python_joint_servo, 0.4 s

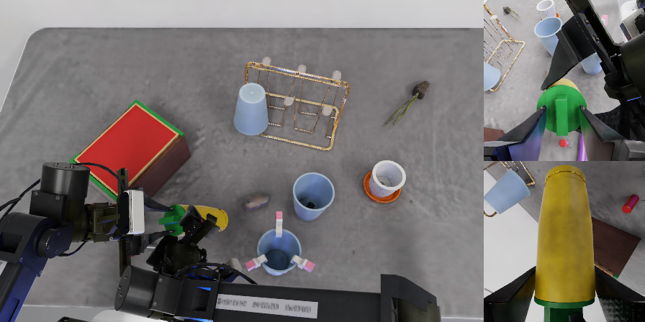R joints 82 112 89 -35 57 -171, 217 125 183, 85 15 -51, -48 63 -61, 55. L joints -11 56 53 -54 42 68, 207 144 212, 24 -73 -64, -96 -11 -24, 34. Camera 1 -6 864, 44 3 -90, 2 -100 -3
right.servo_j([1.427, 1.962, 1.558, -0.614, 0.991, -2.992])
right.gripper.move(0.055)
left.servo_j([-0.186, 0.984, 0.923, -0.942, 0.738, 1.179])
left.gripper.move(0.034)

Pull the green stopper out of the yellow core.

right.gripper.move(0.014)
left.servo_j([-0.187, 0.986, 0.923, -0.940, 0.732, 1.178])
left.gripper.move(0.030)
